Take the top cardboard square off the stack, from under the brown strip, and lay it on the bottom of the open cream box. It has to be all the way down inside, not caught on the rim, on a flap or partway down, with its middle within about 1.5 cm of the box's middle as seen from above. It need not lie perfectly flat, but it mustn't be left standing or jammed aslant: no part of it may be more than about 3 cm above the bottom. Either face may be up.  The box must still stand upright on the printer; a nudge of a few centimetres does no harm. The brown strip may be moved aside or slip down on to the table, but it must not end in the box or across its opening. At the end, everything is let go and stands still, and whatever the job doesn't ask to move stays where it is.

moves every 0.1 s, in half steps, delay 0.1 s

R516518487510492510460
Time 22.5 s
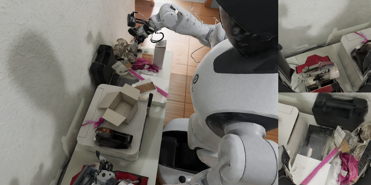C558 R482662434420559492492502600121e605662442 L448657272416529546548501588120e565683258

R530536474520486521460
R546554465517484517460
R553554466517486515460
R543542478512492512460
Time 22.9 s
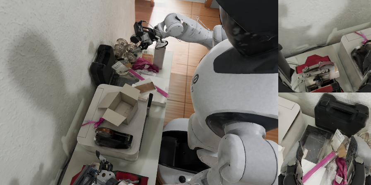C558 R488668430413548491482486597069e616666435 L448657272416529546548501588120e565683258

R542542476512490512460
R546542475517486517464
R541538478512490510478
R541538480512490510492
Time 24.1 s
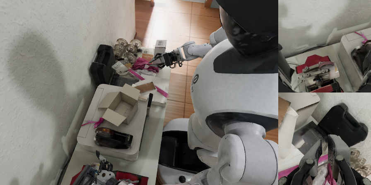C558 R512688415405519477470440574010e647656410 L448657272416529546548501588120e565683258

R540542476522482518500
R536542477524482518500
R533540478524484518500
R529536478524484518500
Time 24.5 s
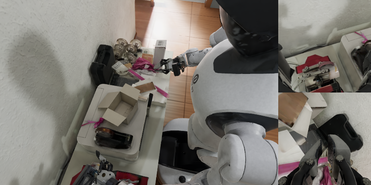C558 R520696410406509468472424558010e648654411 L448657272416529546548501588120e565683258

R520534478524482518500
R514530479524482518500
R506518489514490510500
R502516489514490510500
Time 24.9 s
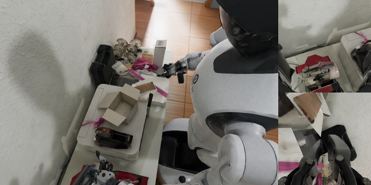C558 R524701406409504458477412541010e646656413 L448657272416529546548501588120e565683258

R503518485519486515500
R502516489514490510500
R496512491514492510500
R496510489517490513500
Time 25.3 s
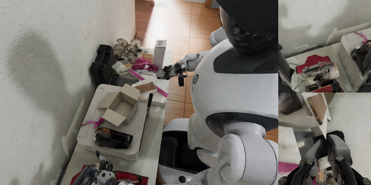C558 R525704404413501451482406529010e643659415 L448657272416529546548501588120e565683258

R496510491517488513500
R497508494509492506500
R495506495512492508500
R494508491519486515500
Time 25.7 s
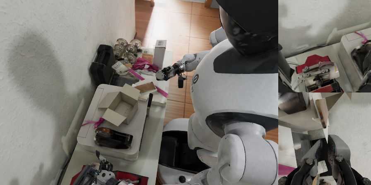C558 R524706402416500446488403519010e640661417 L448657272416529546548501588120e565683258

R495506495517490513500
R496504499519488513500
R497504496523484516500
R496502501514490512500
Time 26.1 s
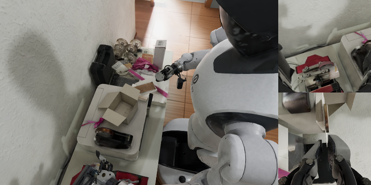C558 R523707400422500438498400504010e637663419 L448657272416529546548501588120e565683258

hold
hold
hold
hold
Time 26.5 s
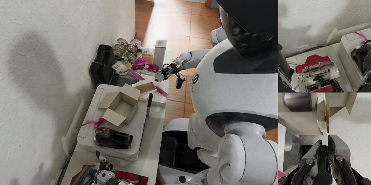C558 R523707401423500436501400500010e635664420 L448657272416529546548501588120e565683258

R490500492
R479500484
R476498480
R480498481
R483498485
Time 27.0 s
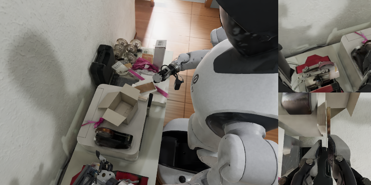C558 R520707398424500435501400500010e633665420 L448657272416529546548501588120e565683258

R490498492
R491498494
R490500492
R488498492
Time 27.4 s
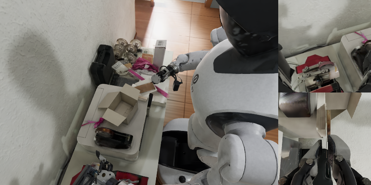C558 R517707396424500435501400500010e632667420 L448657272416529546548501588120e565683258

R490498490
R488498490
R493498493
R496498499500502500491
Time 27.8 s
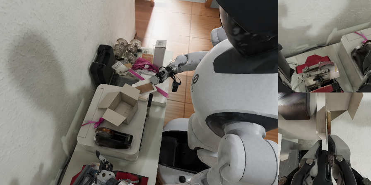C558 R515707394424499435501400500010e631667420 L448657272416529546548501588120e565683258

R498500498500502498491
hold
hold
hold
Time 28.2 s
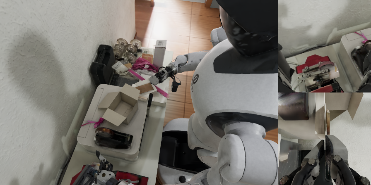C558 R515707394423500436500400500001e632667421 L448657272416529546548501588120e565683258

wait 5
R506484513508494488499
R513466524514488475499
R511458528517486472499
R510458523517488472499
R510462523519488472499
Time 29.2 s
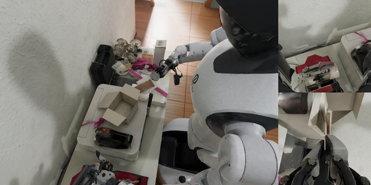C558 R517701399431523431479403489001e634656430 L448657272416529546548501588120e565683258

R511464524520486474499
R511464528520488474499
R516466530519490472499
R518468531520488474499
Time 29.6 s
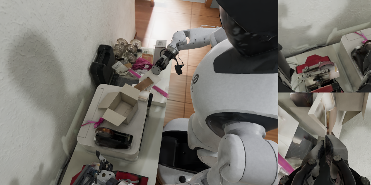C558 R520696404442544431462411475001e633647439 L448657272416529546548501588120e565683258

R518470533520488474499
R512468532518484478499
R508464531517476483499
R497440527514472489499
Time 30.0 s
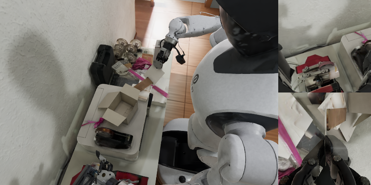C558 R524690411460562433450424459001e628638447 L448657272416529546548501588120e565683258

R488414521509472494499
R468400512506478499499
R451398509504482499499
R440414483506490497499
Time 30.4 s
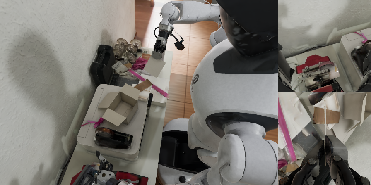C558 R521674414476568431454429447001e616630455 L448657272416529546548501588120e565683258

R432432460509498496499
R449458442508500499499
R464476437506502499499
R474484434505502495499
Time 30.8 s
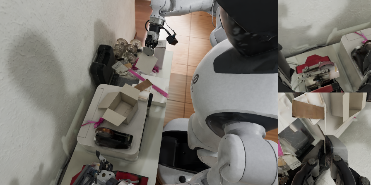C558 R508662404478572434451433443001e600619460 L448657272416529546548501588120e565683258

R474486434506502497499
R473488432504504497499
R475490431503504495499
R473492432505504495499
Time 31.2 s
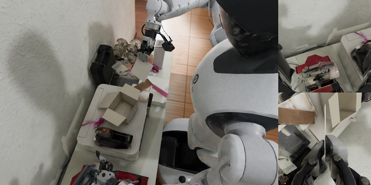C558 R503659393477574437447436444001e592612461 L448657272416529546548501588120e565683258

R473492432506504497499
R473494432506504497499
R472502434507504493499
R470508434507506493499e423438467
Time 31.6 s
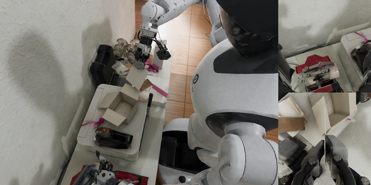C558 R497658379477577441442440444001e579603459 L448657272416529546548501588120e565683258

R469508441507506495499e430436462
R481504465506504497499
R483506473504504497499
R480508471503504495499
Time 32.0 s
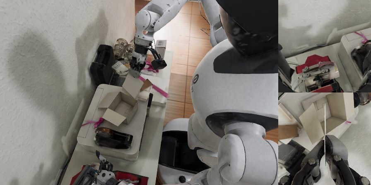C558 R492660369477581445438445444001e566593453 L448657272416529546548501588120e565683258

R484508468503504495499e464460468
R485504474e474460468
R487504486504502499499
R488504488
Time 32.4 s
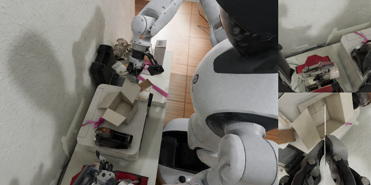C558 R489662364478582448435448445001e560588447 L448657272416529546548501588120e565683258

R492502487502502500499
R494502487500504498499e488478480
R492500487e488474478
R490502492502502500499
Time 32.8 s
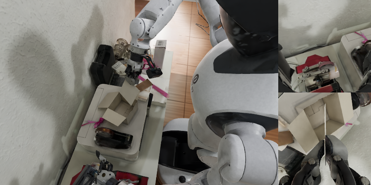C558 R488663361478583449433449446001e557585444 L448657272416529546548501588120e565683258

R492500491
R495498495
R497498496
R497498496
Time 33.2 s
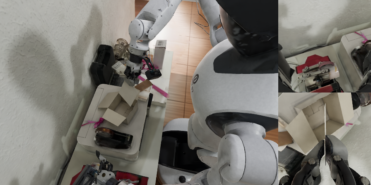C558 R487663360478584450433450445001e556583442 L448657272416529546548501588120e565683258

R497498496
R498496498
R498496498
R498498498
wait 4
R494514489502498500499
R488530480506494499499
R484542479506486497499
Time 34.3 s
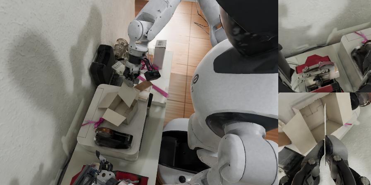C558 R486665359479584450434450445001e554583441 L448657272416529546548501588120e565683258

R480542481504478497499
R480534489504472497499
R483526495502466498499e461504464
R478532492502470498499e458510461
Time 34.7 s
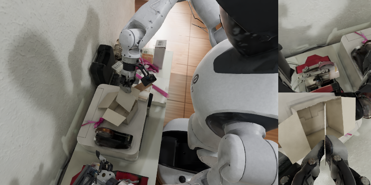C558 R482671355489585449445452432001e544586434 L448657272416529546548501588120e565683258

R476548492504474499499
R481556483502482500499
R485554483502494498499
R491546483
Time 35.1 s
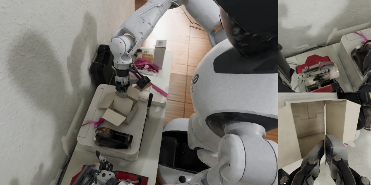C558 R478679352498586448456453423001e537589427 L448657272416529546548501588120e565683258

R494530491
R495524493500498500499
R495524493
R497524492
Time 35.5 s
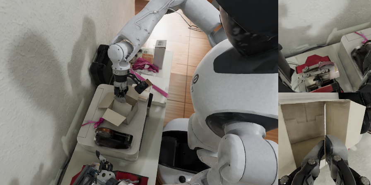C558 R476685349499585448457453423001e533593424 L448657272416529546548501588120e565683258

R497520494500500502499
R495516497
R499516496
R497514496
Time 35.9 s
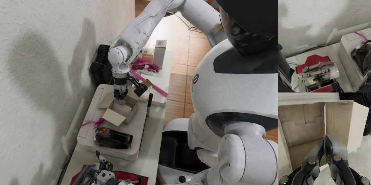C558 R475688348498585448457452423001e531595423 L448657272416529546548501588120e565683258

R497514496
R497512496498500500499
R500508498498500500517
R500504502500500500517
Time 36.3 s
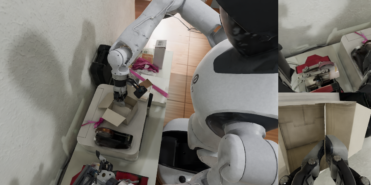C558 R475690347498585447457451424004e530596422 L448657272416529546548501588120e565683258

R498502502502500500513
hold
hold
hold
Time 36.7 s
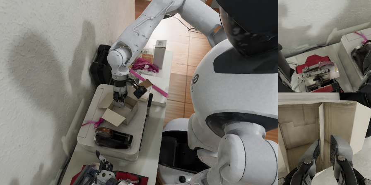C558 R475690347498585447457452423017e530596422 L448657272416529546548501588120e565683258

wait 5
R503508504511500494506
R505516507524500487506
R506518511530500484500
R505518515530500484500
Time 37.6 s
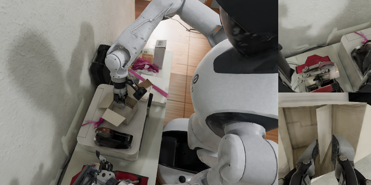C558 R476693348504591458455464418022e528596417 L448657272416529546548501588120e565683258

R505518517530500484500
R505518517532500484500
R502494510519500492500e495472440
R498468500e510456464
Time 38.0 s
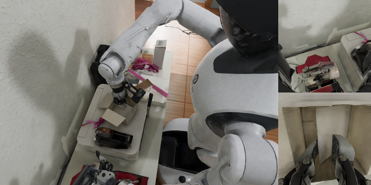C558 R478696351515596477452487413023e525594405 L448657272416529546548501588120e565683258

R493430507503500504517
R497406505500500502517
R505394517491500506540
R512392530482500511540e564414539
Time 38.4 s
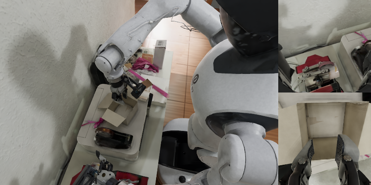C558 R478679352514596476452486413051e531581405 L448657272416529546548501588120e565683258

R524400551478500514540e578418561
R530408566479502516540
R520448543487502508538
R509482515496500501523
